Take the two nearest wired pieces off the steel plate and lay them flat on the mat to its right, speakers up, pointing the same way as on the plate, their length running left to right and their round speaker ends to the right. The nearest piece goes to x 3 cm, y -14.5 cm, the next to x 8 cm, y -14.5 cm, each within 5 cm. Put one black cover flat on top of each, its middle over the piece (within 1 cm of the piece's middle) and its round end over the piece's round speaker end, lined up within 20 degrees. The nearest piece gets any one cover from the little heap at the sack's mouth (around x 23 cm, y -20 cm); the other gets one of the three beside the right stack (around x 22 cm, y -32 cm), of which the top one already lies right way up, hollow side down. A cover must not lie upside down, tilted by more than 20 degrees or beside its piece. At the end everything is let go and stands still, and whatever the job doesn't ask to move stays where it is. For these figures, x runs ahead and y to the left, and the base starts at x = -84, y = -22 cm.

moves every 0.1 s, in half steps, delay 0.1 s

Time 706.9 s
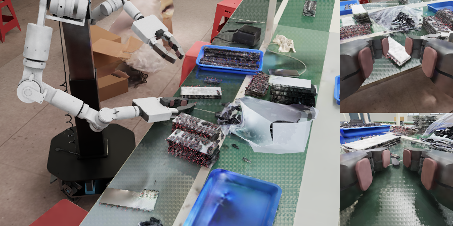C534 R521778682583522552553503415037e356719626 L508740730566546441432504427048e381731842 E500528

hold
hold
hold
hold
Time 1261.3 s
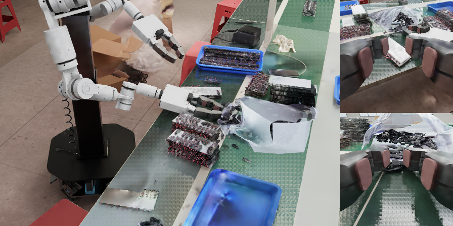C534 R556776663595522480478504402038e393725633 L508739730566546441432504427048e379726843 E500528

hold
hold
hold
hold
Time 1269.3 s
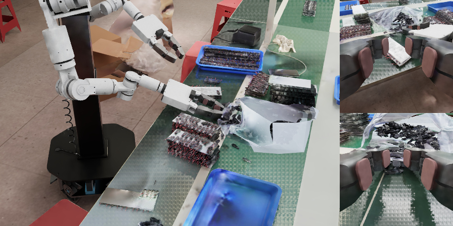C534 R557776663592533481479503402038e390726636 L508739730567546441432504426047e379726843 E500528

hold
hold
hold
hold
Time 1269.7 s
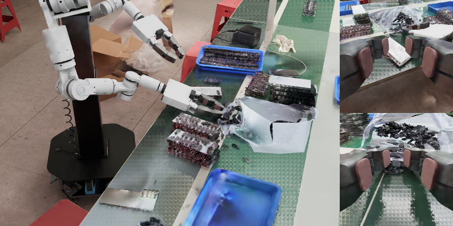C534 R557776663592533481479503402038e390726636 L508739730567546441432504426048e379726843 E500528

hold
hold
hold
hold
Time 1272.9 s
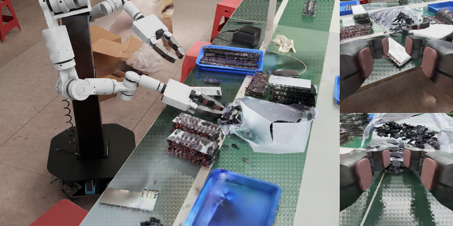C534 R557776663592533481479503402038e390726636 L508739730567546441432504426046e379726843 E500528

hold
hold
hold
hold
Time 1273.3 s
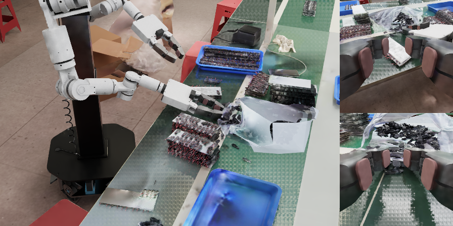C534 R557776663592533481479503402038e390726636 L508739730567546441432504426046e379726843 E500528

hold
hold
hold
hold
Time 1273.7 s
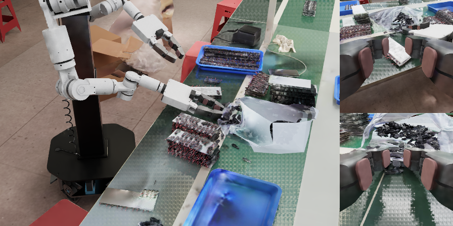C534 R557776663592533481479503402038e390726636 L508739730567546441432504426045e379726843 E500528

hold
hold
hold
hold
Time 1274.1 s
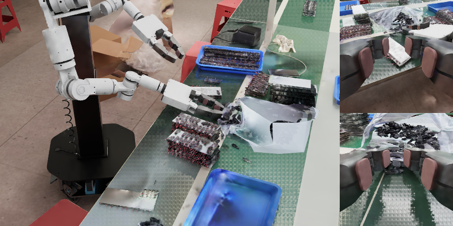C534 R557776663592533481479503402038e390726636 L508739730567546441432504426045e379726843 E500528

hold
hold
hold
hold
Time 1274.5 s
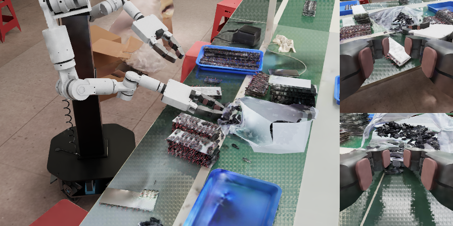C534 R557776663592533481479503402038e390726636 L508739730567546441432504426045e379726843 E500528

hold
hold
hold
hold
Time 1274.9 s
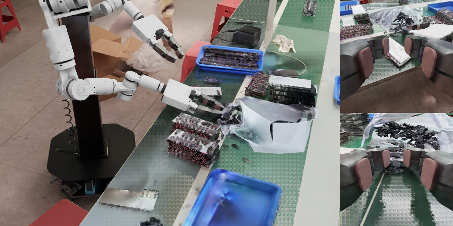C534 R557776663592533481479503402038e390726636 L508739730567546441432504426045e379726843 E500528

hold
hold
hold
hold
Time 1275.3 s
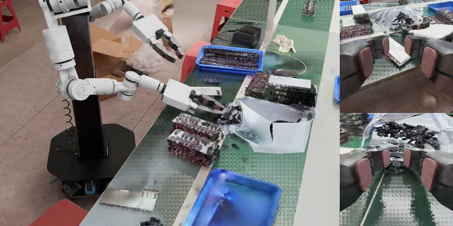C534 R557776663592533481479503402038e390726636 L508739730567546441432504426044e379726843 E500528

hold
hold
hold
hold
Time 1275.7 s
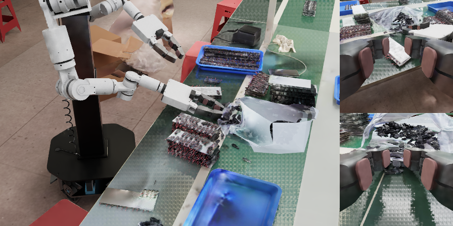C534 R557776663592533481479503402038e390726636 L508739730567546441432504426046e379726843 E500528

hold
hold
hold
hold
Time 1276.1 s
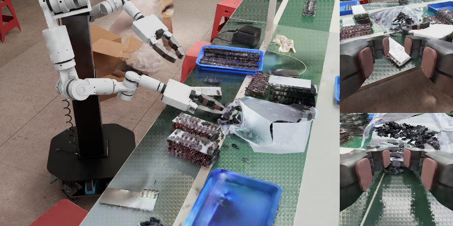C534 R557776663592533481479503402038e390726636 L508739730567546441432504426046e379726843 E500528

hold
hold
hold
hold
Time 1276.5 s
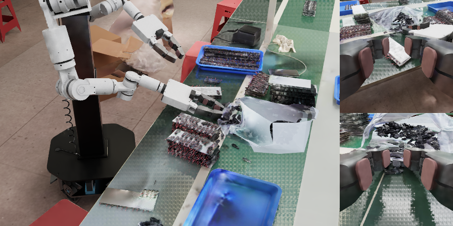C534 R557776663592533481479503402038e390726636 L508739730567546441432504426046e379726843 E500528

hold
hold
hold
hold
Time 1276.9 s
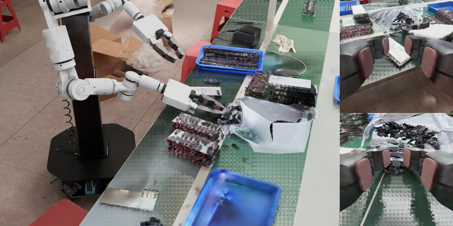C534 R557776663592533481479503402038e390726636 L508739730567546441432504426046e379726843 E500528

hold
hold
hold
hold
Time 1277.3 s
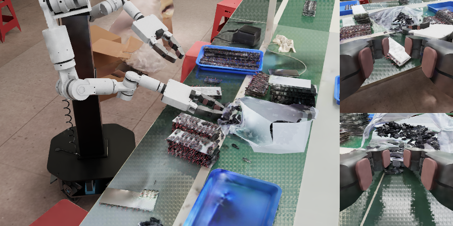C534 R557776663592533481479503402038e390726636 L508739730567546441432504426047e379726843 E500528

hold
hold
hold
hold
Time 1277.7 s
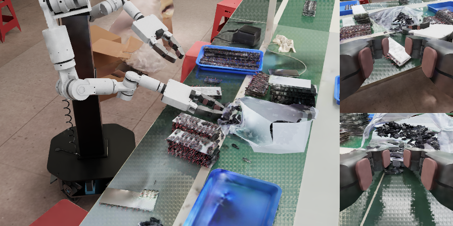C534 R557776663592533481479503402038e390726636 L508739730567546441432504426047e379726843 E500528

hold
hold
hold
hold
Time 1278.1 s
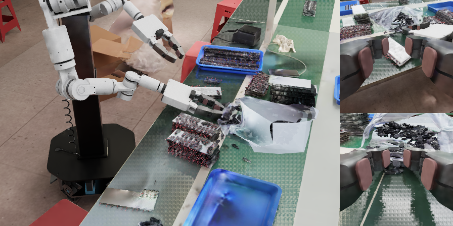C534 R557776663592533481479503402038e390726636 L508739730567546441432504426047e379726843 E500528

hold
hold
hold
hold
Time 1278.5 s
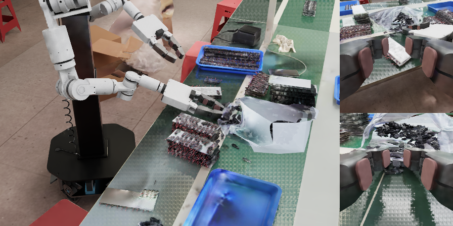C534 R557776663592533481479503402038e390726636 L508739730567546441432504426048e379726843 E500528

hold
hold
hold
hold
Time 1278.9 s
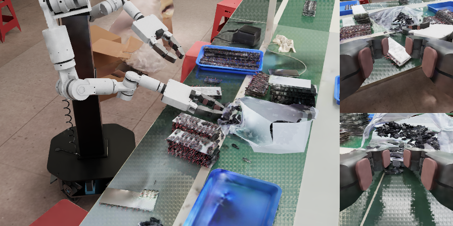C534 R557776663592533481479503402038e390726636 L508739730567546441432504426048e379726843 E500528

hold
hold
hold
hold
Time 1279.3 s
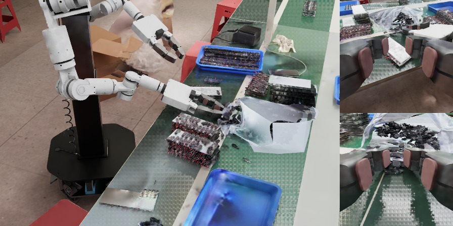C534 R557776663592533481479503402038e390726636 L508739730567546441432504426048e379726843 E500528

hold
hold
hold
hold
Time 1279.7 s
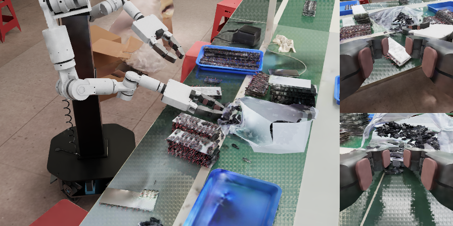C534 R557776663592533481479503402038e390726636 L508739730567546441432504426047e379726843 E500528

hold
hold
hold
hold
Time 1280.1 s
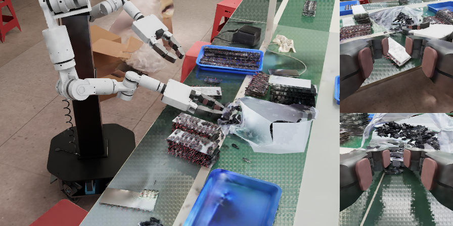C534 R557776663592533481479503402038e390726636 L508739730567546441432504426047e379726843 E500528

hold
hold
hold
hold
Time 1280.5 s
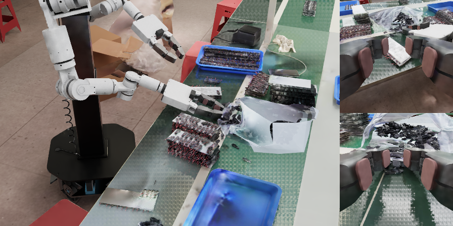C534 R557776663592533481479503402038e390726636 L508739730567546441432504426047e379726843 E500528

hold
hold
hold
hold
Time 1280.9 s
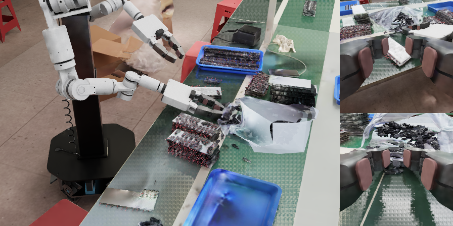C534 R557776663592533481479503402038e390726636 L508739730567546441432504426047e379726843 E500528

hold
hold
hold
hold
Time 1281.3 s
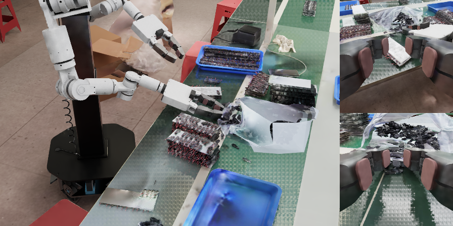C534 R557776663592533481479503402038e390726636 L508739730567546441432504426046e379726843 E500528

hold
hold
hold
hold
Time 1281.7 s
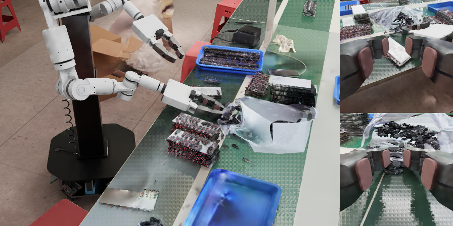C534 R557776663592533481479503402038e390726636 L508739730567546441432504426046e379726843 E500528

hold
hold
hold
hold
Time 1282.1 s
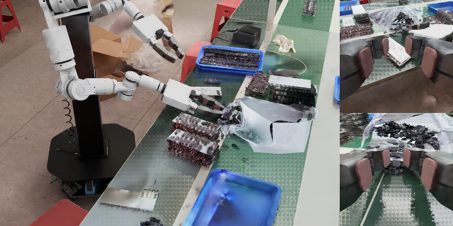C534 R557776663592533481479503402038e390726636 L508739730567546441432504426046e379726843 E500528

hold
hold
hold
hold
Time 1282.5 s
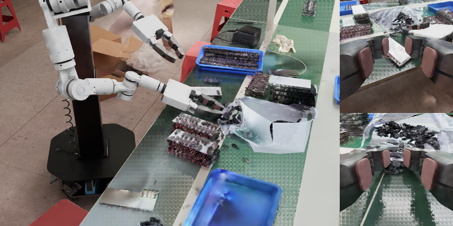C534 R557776663592533481479503402038e390726636 L508739730567546441432504426045e379726843 E500528

hold
hold
hold
hold
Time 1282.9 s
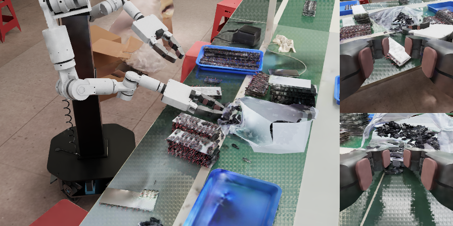C534 R557776663592533481479503402038e390726636 L508739730567546441432504426045e379726843 E500528

hold
hold
hold
hold
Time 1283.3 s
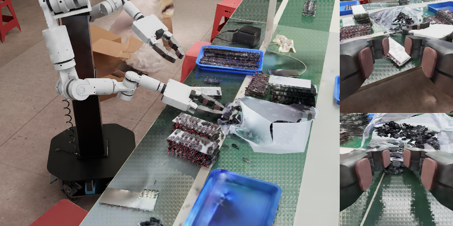C534 R557776663592533481479503402038e390726636 L508739730567546441432504426045e379726843 E500528

hold
hold
hold
hold
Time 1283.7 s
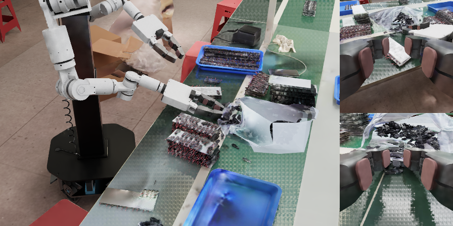C534 R557776663592533481479503402038e390726636 L508739730567546441432504426045e379726843 E500528

hold
hold
hold
hold
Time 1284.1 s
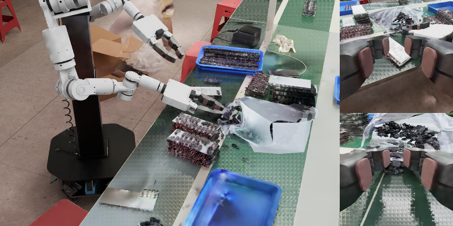C534 R557776663592533481479503402038e390726636 L508739730567546441432504426045e379726843 E500528

hold
hold
hold
hold
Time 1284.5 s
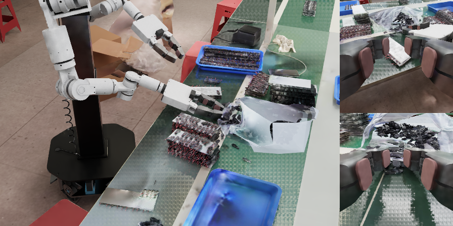C534 R557776663592533481479503402038e390726636 L508739730567546441432504426045e379726843 E500528

hold
hold
hold
hold
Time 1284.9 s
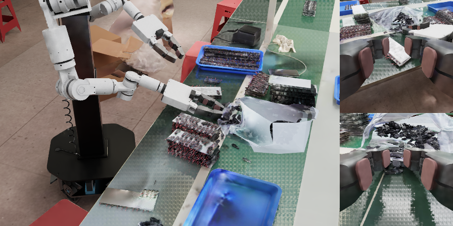C534 R557776663592533481479503402038e390726636 L508739730567546441432504426045e379726843 E500528

hold
hold
hold
hold
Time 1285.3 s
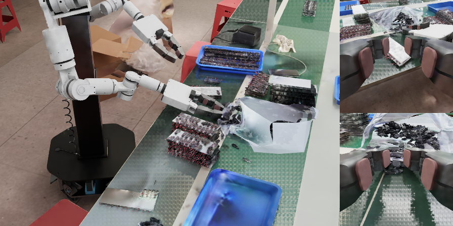C534 R557776663592533481479503402038e390726636 L508739730567546441432504426046e379726843 E500528

hold
hold
hold
hold
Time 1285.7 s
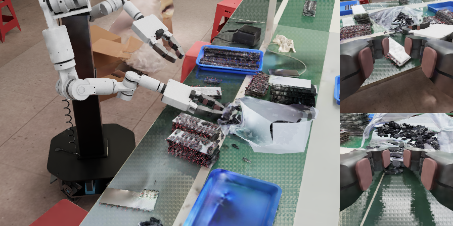C534 R557776663592533481479503402038e390726636 L508739730567546441432504426046e379726843 E500528

hold
hold
hold
hold
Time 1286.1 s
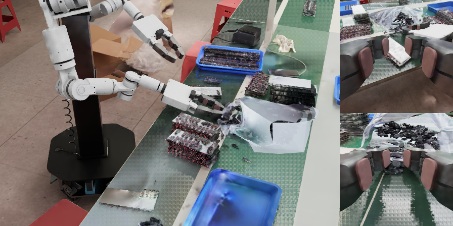C534 R557776663592533481479503402038e390726636 L508739730567546441432504426047e379726843 E500528

hold
hold
hold
hold
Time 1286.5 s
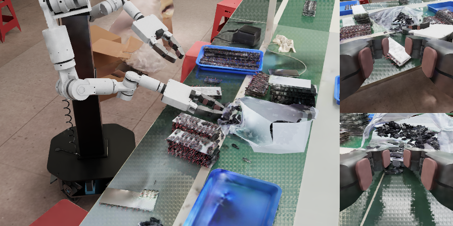C534 R557776663592533481479503402038e390726636 L508739730567546441432504426047e379726843 E500528

hold
hold
hold
hold
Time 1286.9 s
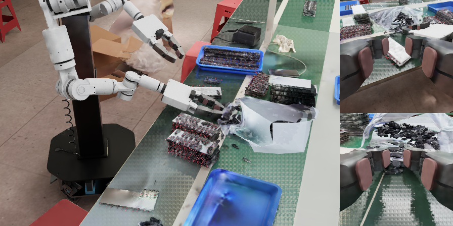C534 R557776663592533481479503402038e390726636 L508739730567546441432504426047e379726843 E500528

hold
hold
hold
hold
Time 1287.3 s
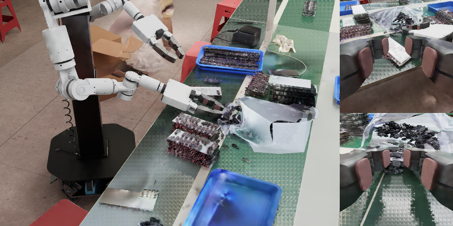C534 R557776663592533481479503402038e390726636 L508739730567546441432504426047e379726843 E500528

hold
hold
hold
hold
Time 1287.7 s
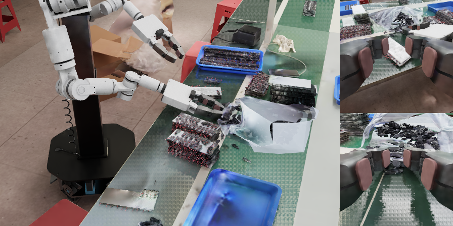C534 R557776663592533481479503402038e390726636 L508739730567546441432504426048e379726843 E500528

hold
hold
hold
hold
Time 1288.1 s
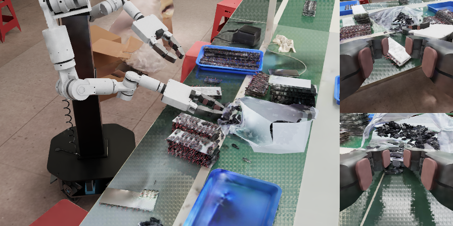C534 R557776663592533481479503402038e390726636 L508739730567546441432504426048e379726843 E500528

hold
hold
hold
hold
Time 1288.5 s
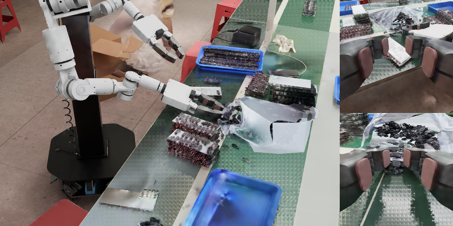C534 R557776663592533481479503402038e390726636 L508739730567546441432504426048e379726843 E500528

hold
hold
hold
hold
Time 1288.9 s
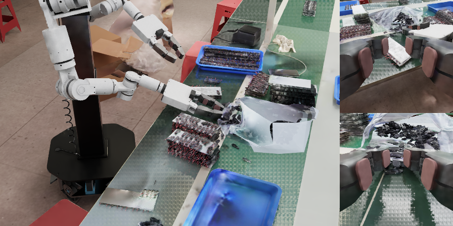C534 R557776663592533481479503402038e390726636 L508739730567546441432504426047e379726843 E500528

hold
hold
hold
hold
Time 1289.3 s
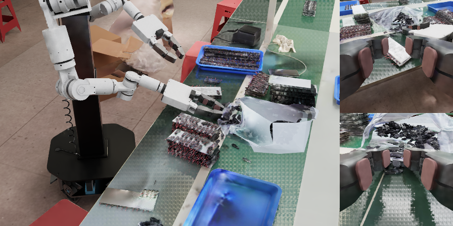C534 R557776663592533481479503402038e390726636 L508739730567546441432504426048e379726843 E500528

hold
hold
hold
hold
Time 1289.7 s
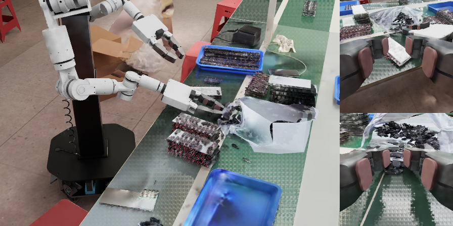C534 R557776663592533481479503402038e390726636 L508739730567546441432504426047e379726843 E500528

hold
hold
hold
hold
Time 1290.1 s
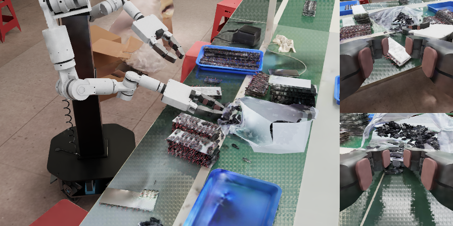C534 R557776663592533481479503402038e390726636 L508739730567546441432504426047e379726843 E500528

hold
hold
hold
hold
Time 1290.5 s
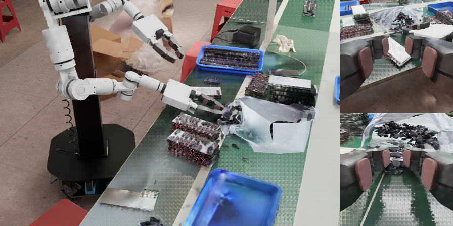C534 R557776663592533481479503402038e390726636 L508739730567546441432504426046e379726843 E500528

hold
hold
hold
hold
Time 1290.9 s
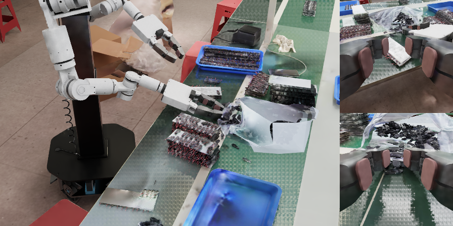C534 R557776663592533481479503402038e390726636 L508739730567546441432504426046e379726843 E500528

hold
hold
hold
hold
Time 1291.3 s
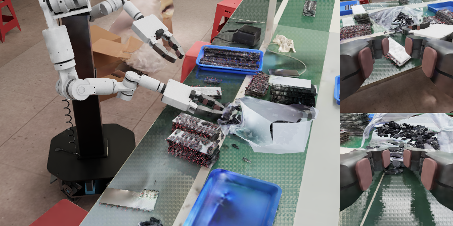C534 R557776663592533481479503402038e390726636 L508739730567546441432504426045e379726843 E500528

hold
hold
hold
hold
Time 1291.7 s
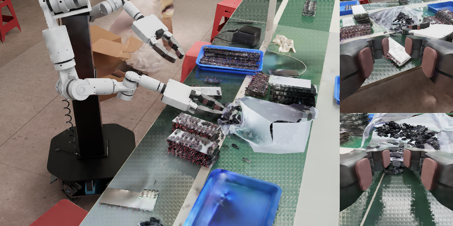C534 R557776663592533481479503402038e390726636 L508739730567546441432504426045e379726843 E500528

hold
hold
hold
hold
